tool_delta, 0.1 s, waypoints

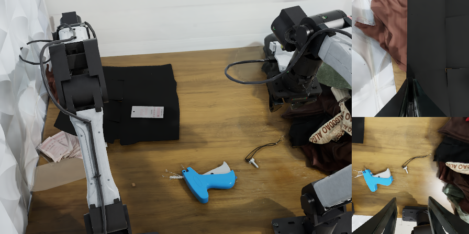R 239 636 678, -8 97 22, 98 4 18, 47. L -309 775 926, -30 89 34, 95 33 -3, 9. Camera 869, 0 70 71, 100 0 0

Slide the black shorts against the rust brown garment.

R500500499500499499501 L523455505510516497491
